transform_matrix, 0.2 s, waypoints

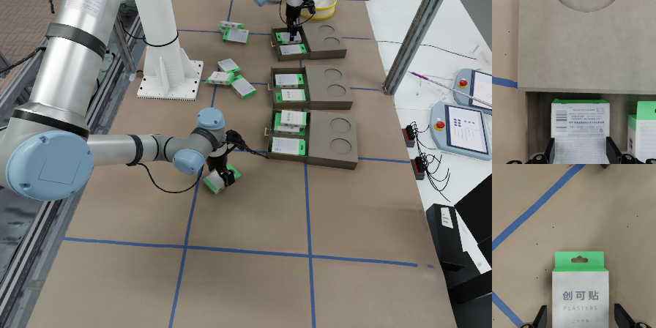R 278 -544 21, 1 1 -100, 71 -70 0, 87. L 549 349 29, 1 0 -100, 19 -98 0, 66. Camera 410 -1151 985, -3 57 -82, 100 6 0
right matrix: 0.704 0.710 0.015 0.278 0.710 -0.704 0.013 -0.544 0.019 0.001 -1.000 0.021; gripper: 0.087
left matrix: 0.982 0.187 0.006 0.549 0.187 -0.982 0.002 0.349 0.007 -0.001 -1.000 0.029; gripper: 0.066

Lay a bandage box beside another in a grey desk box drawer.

right matrix: 0.702 0.712 0.014 0.278 0.711 -0.703 0.014 -0.544 0.020 0.000 -1.000 0.017; gripper: 0.071
left matrix: 0.982 0.190 0.001 0.547 0.190 -0.982 0.000 0.348 0.001 0.000 -1.000 0.025; gripper: 0.079
